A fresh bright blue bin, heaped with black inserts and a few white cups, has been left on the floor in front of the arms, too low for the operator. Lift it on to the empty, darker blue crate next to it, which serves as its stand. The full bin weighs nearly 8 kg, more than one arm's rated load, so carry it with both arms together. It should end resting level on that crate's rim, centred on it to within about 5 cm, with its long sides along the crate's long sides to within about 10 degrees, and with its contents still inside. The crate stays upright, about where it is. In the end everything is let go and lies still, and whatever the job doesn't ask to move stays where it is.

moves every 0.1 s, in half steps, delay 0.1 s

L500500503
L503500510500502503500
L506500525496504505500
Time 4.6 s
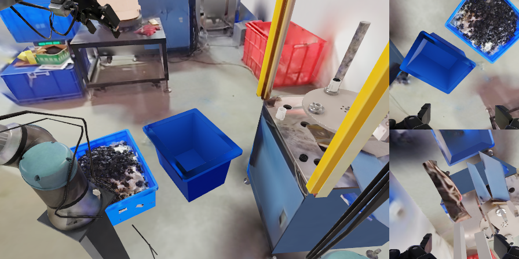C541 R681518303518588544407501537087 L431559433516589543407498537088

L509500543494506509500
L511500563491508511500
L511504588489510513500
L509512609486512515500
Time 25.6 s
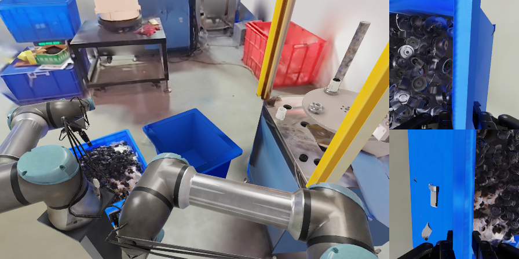C541 R419755404474567570467426559030 L332754501545583468455552573029

hold
R500500500 L500500500
hold
R502498499
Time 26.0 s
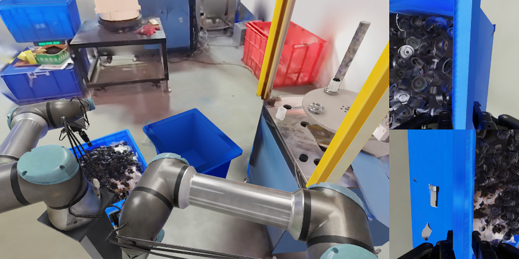C541 R419755404474567570467426558030 L332754501545583468455552573029

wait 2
R500496500
R500496500
R498494501 L500498500
R498494501
R497494500
R497492502 L501498502
R497492502501500502490 L500498503
R497492502 L500496503
R494490502
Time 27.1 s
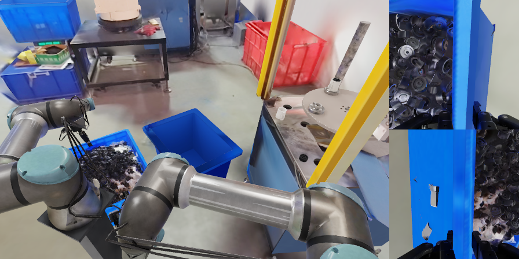C541 R419755404474567570467426559030 L332754501545584468455552573029

R494490502 L500496503
R494488502 L500496503
R494488502 L500496503
R494488502 L500496503
R494488502 L500496503
R494488502 L500496503
R492488503 L500496503
R494488505 L500496503
R494488505 L500496503
R492488503 L500496503
R492488503 L500496503
R492488503 L500496503
R492488503 L500496503
R492488503 L500496503
R495488503 L500496503
R494488505 L500496503
R494488505 L500496503
R491486504 L500496503
R491486504 L500496503
R491484504502502503490 L500496503
R489484505 L500494503
R489484505 L500494503
R489482505 L501494504
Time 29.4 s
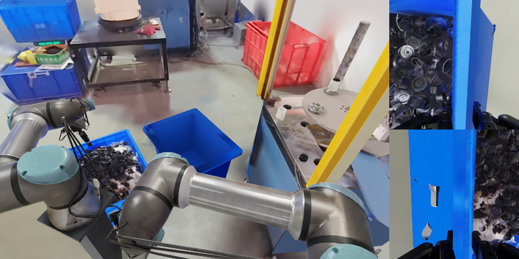C541 R419755404474567570467426559030 L332754501545583468455552573029

R487482507 L501494504
R487480507 L499494506
R487480507 L499494506
R487480507 L501494504
R489482505 L500496503
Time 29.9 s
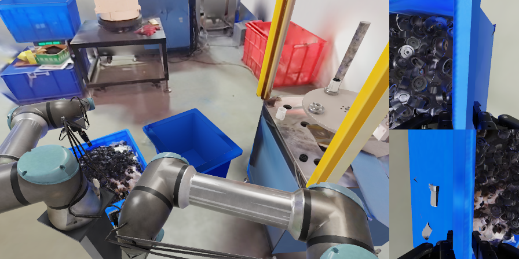C541 R419754404475567570467426559030 L332754501545583468455552573029

R489484505
R489484505
R489486505
R489486505
R489484505
R489484505
R491484504
R489484505 L501496502
R489484505
R489484505
R489484505 L501496502
R489482505502500506490 L501496502
R487482507502500506490 L501496502
R487482507502500506490 L501494502
R487480507502500506490 L501494502
R489480508 L501492502
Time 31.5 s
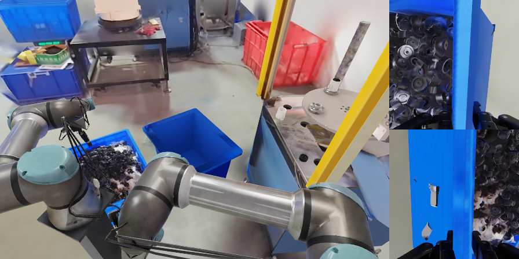C541 R418754404474567570467426559030 L332754502545584468455552573029

R490478507 L501492502
R490478507 L501492502
R490476507 L501490502
R489476505 L501490502
R487474507 L501488502
R489474505 L501488502
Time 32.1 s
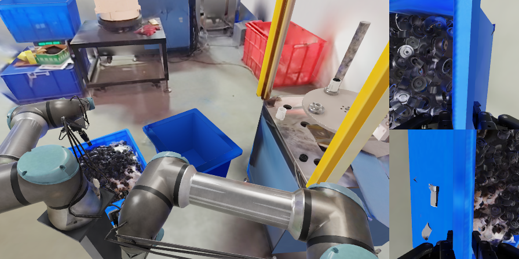C541 R418754404474567570467426559030 L332753502545584468455552573029

R489474505 L501486502
R489472505 L501486502
R489470505 L501484502
R489468505 L501482502
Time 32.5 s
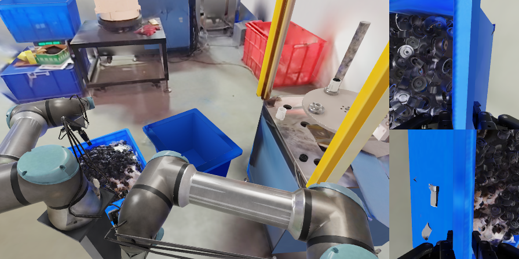C541 R418753404474567570467426559030 L332752501545584468455552573029

R487470507 L501484502
R487474507 L501486502
R487478507 L501490502
R489480505 L501492502
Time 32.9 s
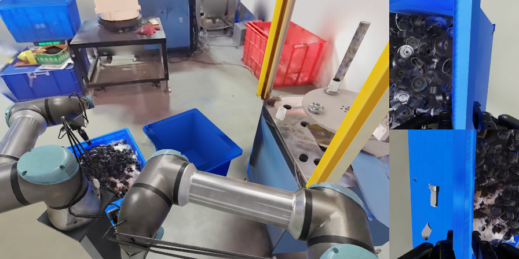C541 R418751404474567570467426559030 L332751502545584468455552573029

R490480507 L501494502
R490480507 L501494502
R490480507 L501496502
R489482505 L501496502
R489482505 L501496502
R489482505 L501496502
R489482505 L501496502
R489482505 L501496502
R489482505 L501496502
R489482505 L501496502
R490478507 L501492502
R491476509 L502490503
R493470510 L503484505
R494464512 L505478506
R499456516 L507468507
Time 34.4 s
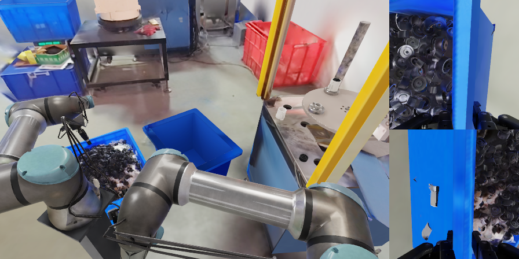C541 R418751404474567570467426559030 L332750502545584468455552573029

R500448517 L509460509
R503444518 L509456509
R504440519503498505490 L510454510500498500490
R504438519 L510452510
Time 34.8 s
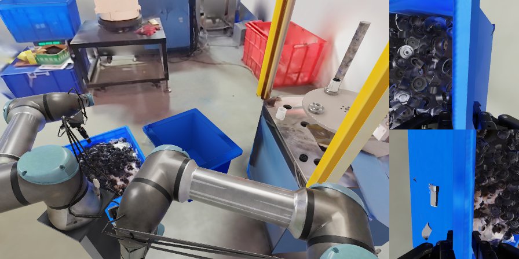C541 R419747405474567570467426559030 L333746503545584469455551573029

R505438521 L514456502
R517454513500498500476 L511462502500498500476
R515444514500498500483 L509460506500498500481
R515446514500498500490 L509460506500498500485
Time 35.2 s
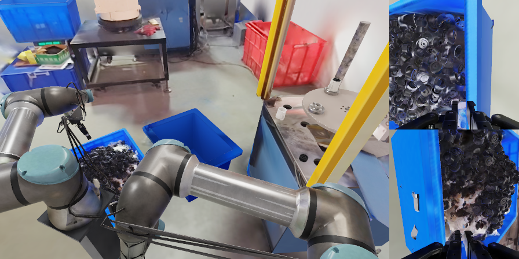C541 R420740408472565571469424558006 L334740504545584469454552572014

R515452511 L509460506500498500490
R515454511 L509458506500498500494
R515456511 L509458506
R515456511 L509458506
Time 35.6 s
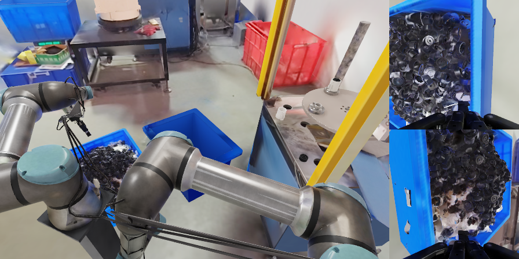C541 R421733409472565571468424557000 L335735505546584469454552572000

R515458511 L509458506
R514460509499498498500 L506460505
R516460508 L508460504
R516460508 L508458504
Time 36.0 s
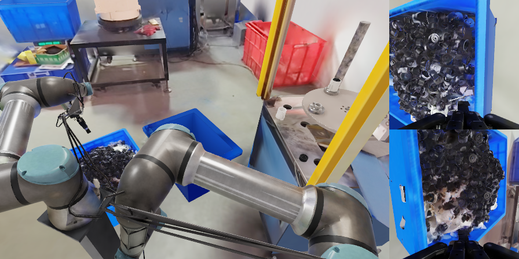C541 R423728411472565570468424557000 L336729506546584470453551572001

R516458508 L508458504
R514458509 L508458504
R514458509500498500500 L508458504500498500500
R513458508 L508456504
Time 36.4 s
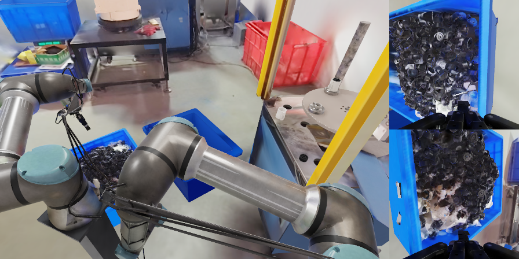C541 R424722412471565570468424557000 L337724507546584470453551572001

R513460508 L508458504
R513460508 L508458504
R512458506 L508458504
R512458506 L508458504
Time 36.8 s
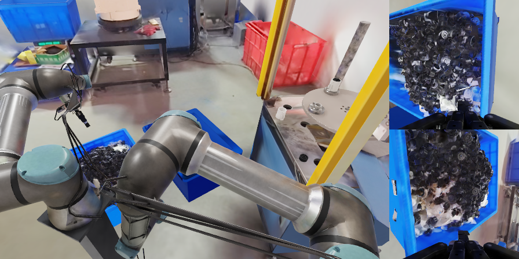C541 R425717413471565570468424557000 L338718507546584470453551572001

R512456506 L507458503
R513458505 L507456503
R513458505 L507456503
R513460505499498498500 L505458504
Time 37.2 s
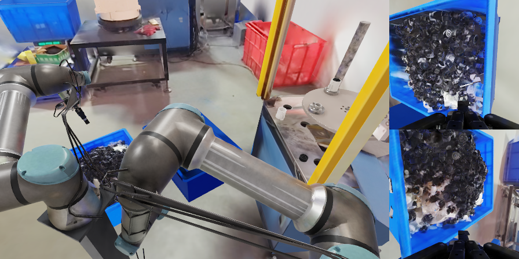C541 R426711414471565570468424556000 L339712508546584470453551572001

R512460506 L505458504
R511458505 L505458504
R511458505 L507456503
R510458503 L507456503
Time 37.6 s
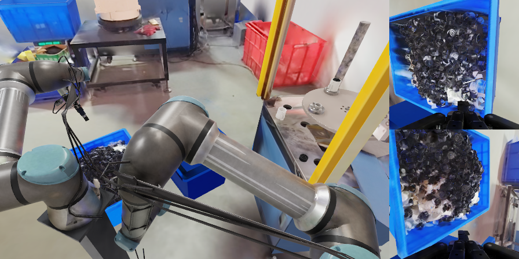C541 R427705415470565570468424556000 L339707509546584470453551572001

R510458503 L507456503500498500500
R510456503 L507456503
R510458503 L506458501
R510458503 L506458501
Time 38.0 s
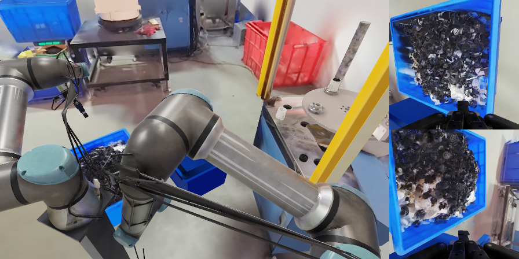C541 R428699416470565570467424556000 L340701509546584471452551571001

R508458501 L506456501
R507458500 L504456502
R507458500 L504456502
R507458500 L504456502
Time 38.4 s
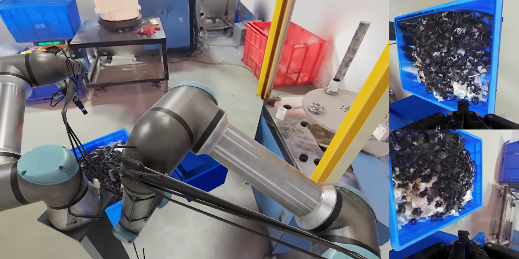C541 R429694416470565570467424556000 L340695510546584471452551571001

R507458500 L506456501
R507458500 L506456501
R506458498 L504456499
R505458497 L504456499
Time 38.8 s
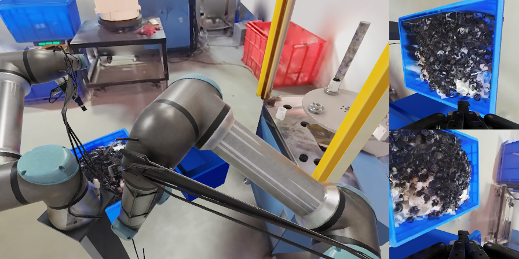C541 R429688417470565570467424556000 L341689510546584471452551571001

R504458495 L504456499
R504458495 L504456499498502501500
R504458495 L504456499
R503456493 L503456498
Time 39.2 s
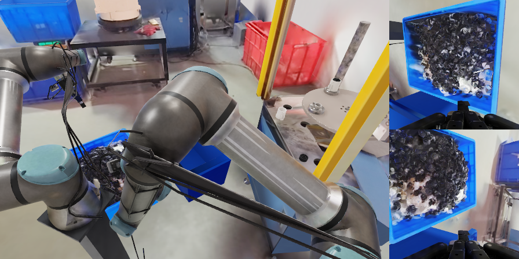C541 R430682417470565570467424556000 L341683510546584471452551571001

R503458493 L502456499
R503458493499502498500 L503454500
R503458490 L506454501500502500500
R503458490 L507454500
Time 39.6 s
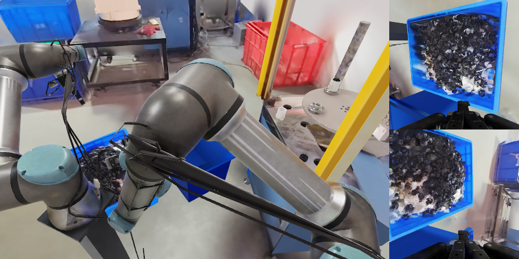C541 R430676416470565570467424556000 L342678510546584470452551571001

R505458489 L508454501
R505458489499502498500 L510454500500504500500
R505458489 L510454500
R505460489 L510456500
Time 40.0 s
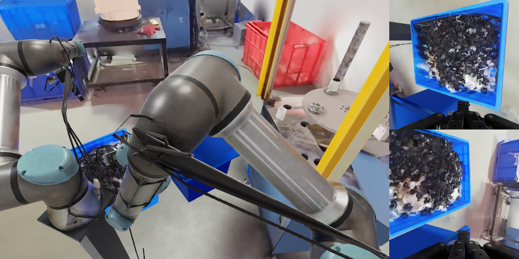C541 R430670415471565570468424557000 L343672510546584470453552572001

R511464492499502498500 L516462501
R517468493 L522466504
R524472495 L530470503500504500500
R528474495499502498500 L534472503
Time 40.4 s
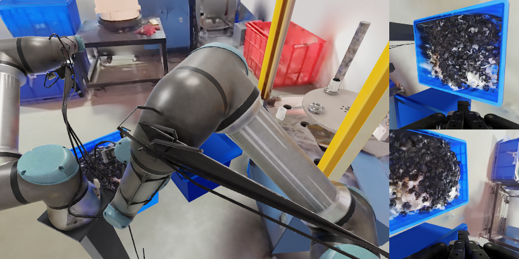C541 R431665415472565571468424557000 L345666511545584470454551572001

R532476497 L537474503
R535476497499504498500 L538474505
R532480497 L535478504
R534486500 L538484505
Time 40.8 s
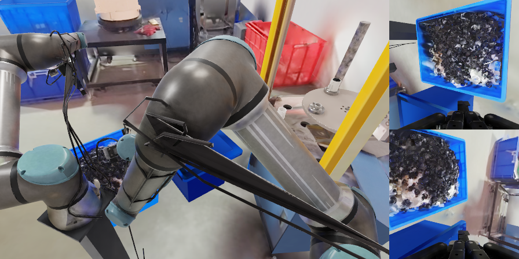C541 R434662414472565571469424557000 L349663511545584469455551573001

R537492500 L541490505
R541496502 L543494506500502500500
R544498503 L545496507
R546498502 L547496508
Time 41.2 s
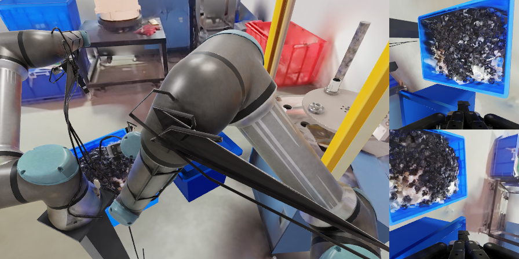C541 R438660415473565571469424558000 L354660512545584469455551573001

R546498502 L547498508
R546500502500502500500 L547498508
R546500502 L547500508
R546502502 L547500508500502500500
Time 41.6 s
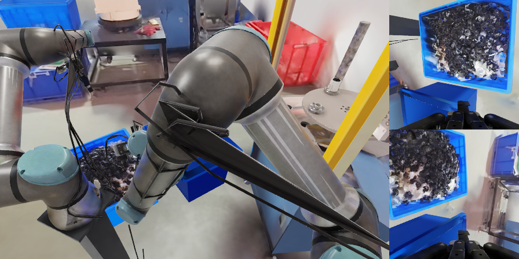C541 R444659415473565571469424558000 L360660513545584469455551573001

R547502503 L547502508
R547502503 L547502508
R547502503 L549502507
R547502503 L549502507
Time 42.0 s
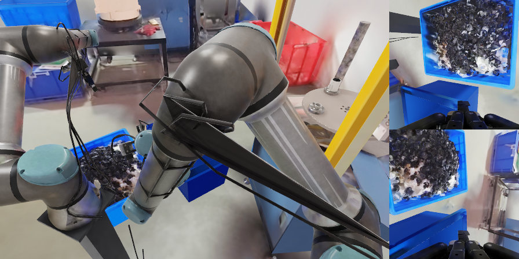C541 R449658416474565572470424558000 L365659514545584469456551574001

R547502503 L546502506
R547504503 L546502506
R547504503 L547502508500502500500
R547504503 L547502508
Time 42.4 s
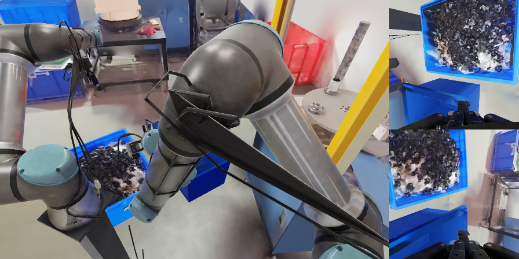C541 R454658416474565572470424558000 L371659515545584469456551574001

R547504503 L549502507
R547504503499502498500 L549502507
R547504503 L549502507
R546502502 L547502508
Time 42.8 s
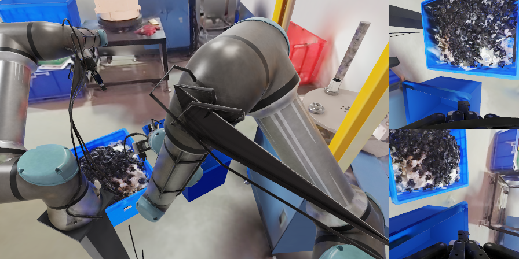C541 R460658417474565572470424558000 L377658516545584468456551574001

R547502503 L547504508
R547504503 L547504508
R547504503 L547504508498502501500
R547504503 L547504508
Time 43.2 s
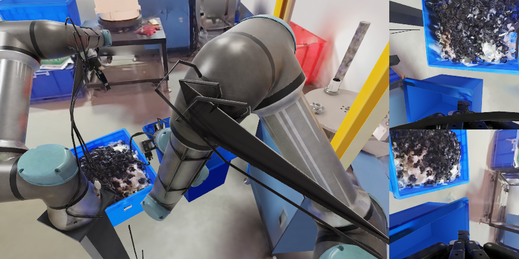C541 R465658418475565572470424558000 L383658517545584468457551574001

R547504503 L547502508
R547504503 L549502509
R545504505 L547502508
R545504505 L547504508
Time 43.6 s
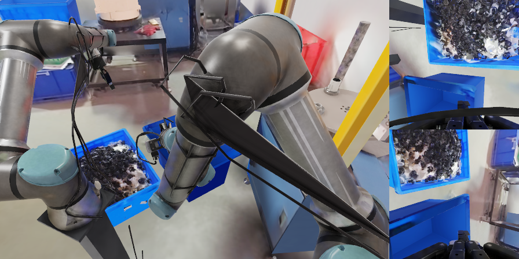C541 R471658418475565572470424558000 L388658518544584468457552574001

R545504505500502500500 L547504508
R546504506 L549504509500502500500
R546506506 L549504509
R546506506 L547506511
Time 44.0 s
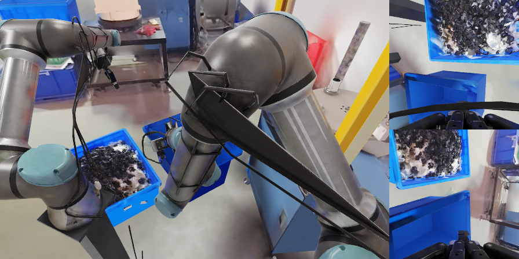C541 R476658419475565572471424558000 L394658519544584467457552574001

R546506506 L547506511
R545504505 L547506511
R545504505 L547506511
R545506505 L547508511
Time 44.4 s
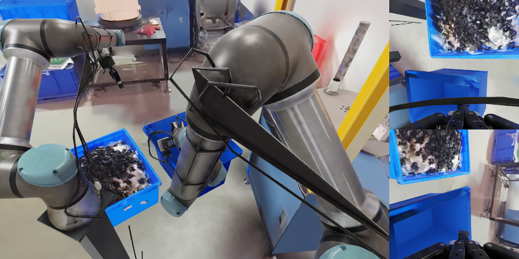C541 R481658420475564572471424558000 L400658520544584467458551575001

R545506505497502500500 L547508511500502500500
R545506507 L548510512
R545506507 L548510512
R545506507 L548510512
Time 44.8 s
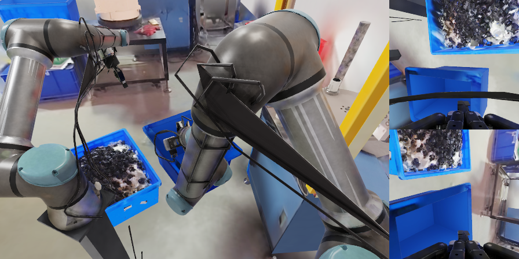C541 R486658421476565572471424558000 L406657522544584467458551575001

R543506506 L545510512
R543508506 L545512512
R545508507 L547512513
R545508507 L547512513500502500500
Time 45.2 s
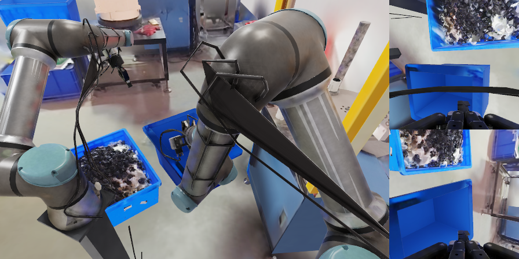C541 R492658422476565572472424559000 L411657523544584467458551575001

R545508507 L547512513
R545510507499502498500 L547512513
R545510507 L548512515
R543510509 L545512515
